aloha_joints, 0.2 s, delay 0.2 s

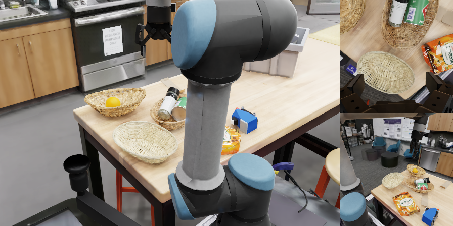R joints -212 -96 90 -77 -87 20, 431 -99 284, -8 11 -99, -79 -61 0, 85. Camera -331 629 701, 60 -61 -51, -71 -70 0
[-3.701, -1.670, 1.571, -1.348, -1.525, 0.348, 1.00]

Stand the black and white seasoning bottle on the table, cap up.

[-3.853, -1.307, 1.426, -1.415, -1.450, 0.393, 1.00]
